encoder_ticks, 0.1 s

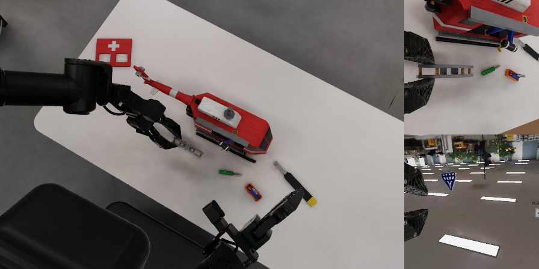R joints 12 -26 45 -102 42 59 -68, 373 -268 276, 87 -31 39, -38 8 92, 21. L joints -51 47 -93 -82 30 2 -33, 377 84 60, 1 -67 -74, -100 -1 0, 20. Camera 168 -121 1179, 23 13 -97, 49 -87 0
2188,1751,2556,887,2525,2715,1271,21,1465,2579,991,1118,2386,2070,1671,20

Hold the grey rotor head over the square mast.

2189,1745,2562,877,2526,2721,1288,22,1459,2586,992,1100,2390,2084,1671,0
